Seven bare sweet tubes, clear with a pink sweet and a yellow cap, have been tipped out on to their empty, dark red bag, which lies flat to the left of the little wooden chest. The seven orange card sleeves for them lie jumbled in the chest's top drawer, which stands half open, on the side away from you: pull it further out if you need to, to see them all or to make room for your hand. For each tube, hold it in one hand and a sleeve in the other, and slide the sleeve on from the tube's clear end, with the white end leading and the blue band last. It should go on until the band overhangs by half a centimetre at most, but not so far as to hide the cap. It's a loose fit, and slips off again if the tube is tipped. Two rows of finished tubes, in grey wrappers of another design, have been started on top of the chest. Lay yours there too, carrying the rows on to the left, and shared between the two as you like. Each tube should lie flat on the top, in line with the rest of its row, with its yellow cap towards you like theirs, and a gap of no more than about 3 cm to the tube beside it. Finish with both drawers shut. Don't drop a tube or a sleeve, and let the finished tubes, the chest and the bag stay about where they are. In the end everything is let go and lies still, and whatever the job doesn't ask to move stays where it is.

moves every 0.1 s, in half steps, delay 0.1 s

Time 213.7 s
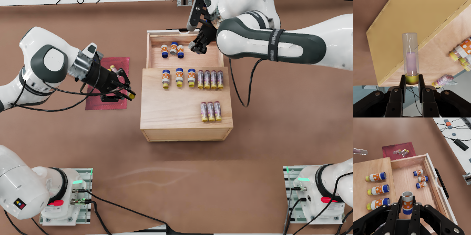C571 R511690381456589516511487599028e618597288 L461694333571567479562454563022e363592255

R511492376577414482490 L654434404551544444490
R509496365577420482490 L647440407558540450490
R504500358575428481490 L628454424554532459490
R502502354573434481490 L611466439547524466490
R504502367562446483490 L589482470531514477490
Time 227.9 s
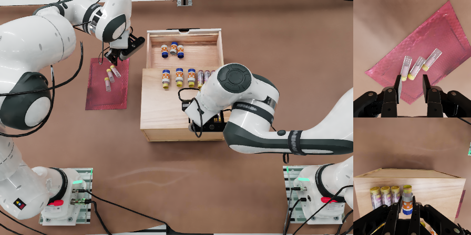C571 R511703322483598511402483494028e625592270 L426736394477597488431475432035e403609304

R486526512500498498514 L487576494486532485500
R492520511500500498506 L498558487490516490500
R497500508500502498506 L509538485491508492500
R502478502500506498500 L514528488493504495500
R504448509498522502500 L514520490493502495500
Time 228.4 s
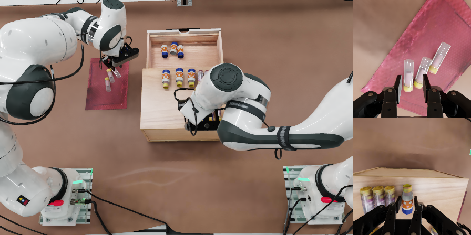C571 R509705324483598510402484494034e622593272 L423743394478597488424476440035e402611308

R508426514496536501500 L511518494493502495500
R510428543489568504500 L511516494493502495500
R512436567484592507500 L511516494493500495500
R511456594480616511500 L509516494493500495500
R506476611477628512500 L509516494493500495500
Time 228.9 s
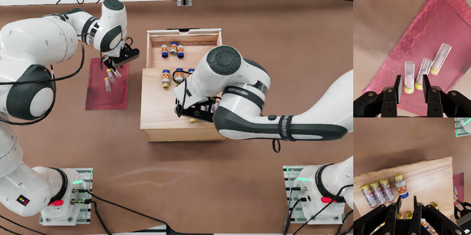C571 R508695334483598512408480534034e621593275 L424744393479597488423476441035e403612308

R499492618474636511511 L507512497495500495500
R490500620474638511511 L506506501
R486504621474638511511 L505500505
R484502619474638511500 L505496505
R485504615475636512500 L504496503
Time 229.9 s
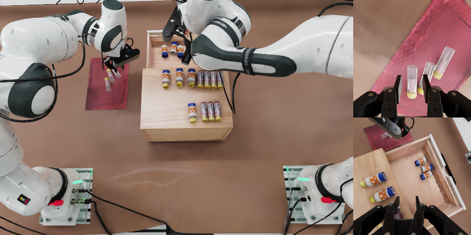C571 R506699381487598514557496582045e604606297 L425745393481597486423477441035e402613309

R475528581474630520500
R472534572474620518500
R468546553479592514500
R467558537481570513500
R467560516486544510500
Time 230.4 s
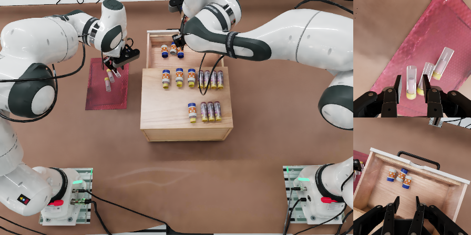C571 R505710398489599513596507527045e596617307 L425745393481597485423476441035e402613309

R469558504490526508500
R472540499492514509500
R474524495494510509500
R481504494494510509500
R483492493494510509500
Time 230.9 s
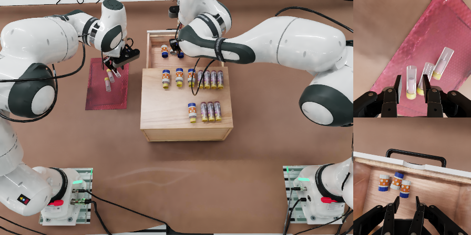C571 R502722399490599512598508519045e592624310 L425745393481597485423476441035e402613309

R485484491494508509500
R485482491494508509500
R485482491494508509500
R486482489494508509500
R486482489494508509500
R486484489494508509500
R491484492495506507500
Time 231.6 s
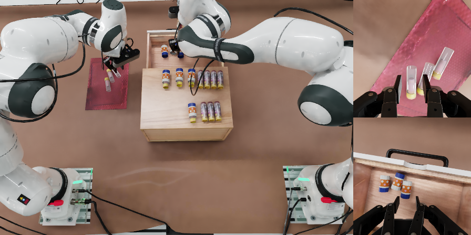C571 R501721399488599511598510517045e591625311 L425745393481597485423476441035e402613309

R497488493497504504500
R501490494
R503494494
R505494495
R505496495
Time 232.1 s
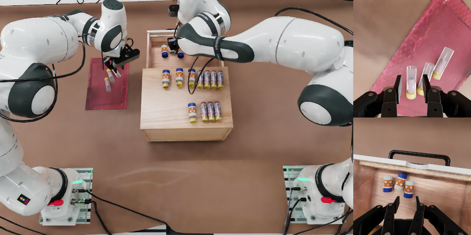C571 R500720399486598511598512515045e591624311 L425745393481597485423476441035e402613309

R505496495
R505498495
R507500493
R507502493
R507502493
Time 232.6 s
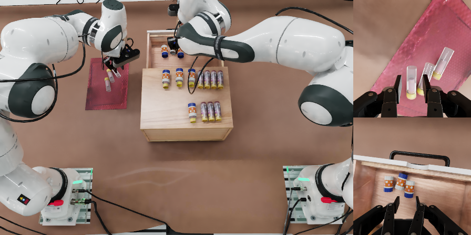C571 R500720399486598511598512515045e591624310 L425745393481597485423476441035e402613309

R507502495
R505500495
R505500497
hold
hold
hold
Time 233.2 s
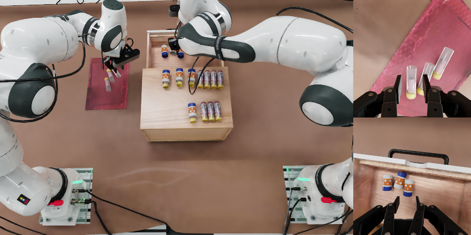C571 R501720398487599510598512515045e592624310 L425745393481597485423476441035e403613309

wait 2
R495504503500506500500 L498512498
R493508503500510500500 L496522497
R489512504500516500500 L493534495
R485518505500518500500 L491544494
R484530507500514500500 L491550494
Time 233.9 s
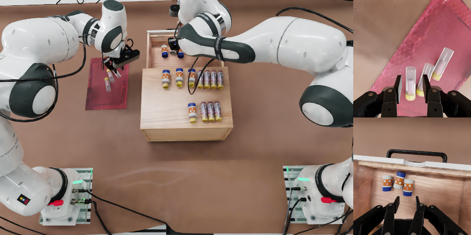C571 R500720398487599511599512509045e591624310 L424747392480597484423475441035e403613310

R484540511500510500500 L492552497
R483546513502506502500 L494548499
R483548517 L496544499
R480544519 L496538499
R480540519 L496534499
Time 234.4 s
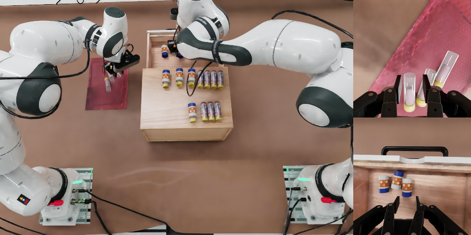C571 R500725397488599510599511506045e590625310 L423754391480597484423474442035e404616312

R481534517 L498530502
R481528517 L498526502
R481524517 L498522502
R481522517 L498520502
R481520517 L500518502
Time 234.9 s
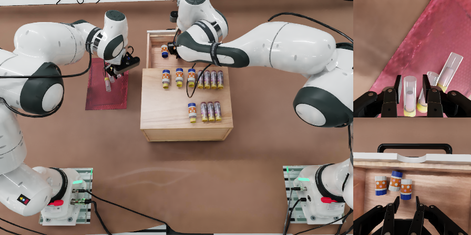C571 R500728397489599510599511506045e589626311 L422757391479597484423474442035e405617313

R481518517 L500516502
R481516517 L500514502
R481516517 L500514502
R483514515 L500514502
R485510514 L500512500
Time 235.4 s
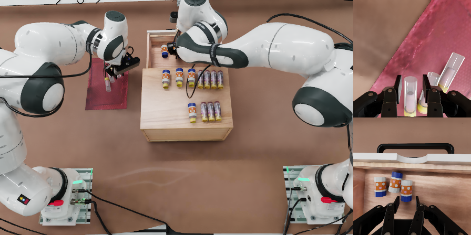C571 R499730398488599511599512505045e589627311 L422758391480597485423475441035e405617313

R488504510 L500508500
R493498507
R497496504
R500496500 L504498499
R502498498 L504498499
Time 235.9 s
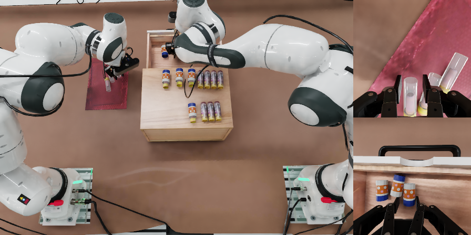C571 R497730400487598512599513505045e588629312 L422759391481597486423476441035e405617313

R505500497
R505500497
R505500497
R505500497
R505500497
R505500497
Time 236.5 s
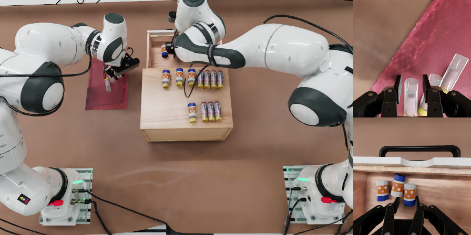C571 R497730400487598512599513505045e588630312 L422759391481597485423476441035e404617313

hold
hold
L500498500500500500465
L500496500500500500465
L500498500500500500466
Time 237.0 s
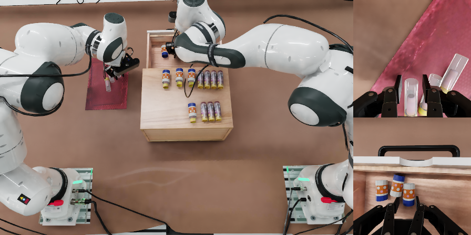C571 R498730400487598512599512505045e588630312 L422759391481597485423476441022e404617313

L500498500500500500479
L501498506503500496479
L502498513506500491479
L502498523513500482490
L501498529519500473490
